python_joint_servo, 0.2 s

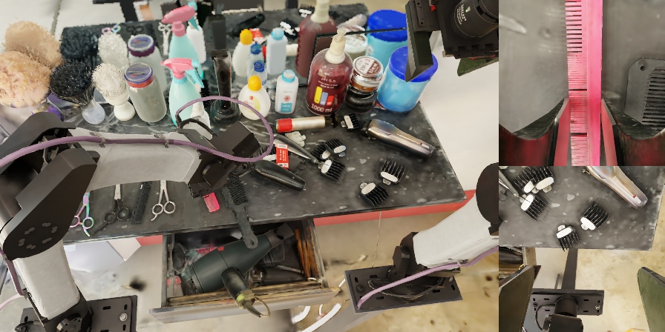R joints -11 86 109 -87 -5 -11, 276 -352 304, 45 2 -90, 2 -100 -1, 87. L joints -54 108 64 -33 -35 -67, 268 63 18, 58 20 -79, 29 -96 -2, 25. Camera -127 2 709, 53 -6 -85, -11 -99 0
right.servo_j([-0.185, 1.506, 1.907, -1.522, -0.094, -0.185])
right.gripper.move(0.087)
left.servo_j([-0.946, 1.885, 1.118, -0.581, -0.616, -1.164])
left.gripper.move(0.025)

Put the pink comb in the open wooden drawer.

left.servo_j([-1.067, 1.798, 1.159, -0.787, -0.627, -1.300])
left.gripper.move(0.012)
